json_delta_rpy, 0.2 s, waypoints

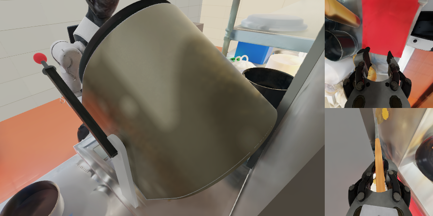R 490 -204 257, 92 22 -31, -34 10 -94, 23. L 310 327 379, 28 -37 -88, -95 -24 -20, 45. Camera 919 -544 846, -52 60 -60, 76 65 0

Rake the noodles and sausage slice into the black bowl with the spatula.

{"right": {"position": {"x": -38.3, "y": 8.5, "z": 1.4}, "rotation": {"roll": 0.0, "pitch": 0.5, "yaw": 2.6}, "grip": 0.00}, "left": {"position": {"x": -0.1, "y": 0.1, "z": -0.3}, "rotation": {"roll": 0.1, "pitch": 0.0, "yaw": 0.0}, "grip": 0.38}}
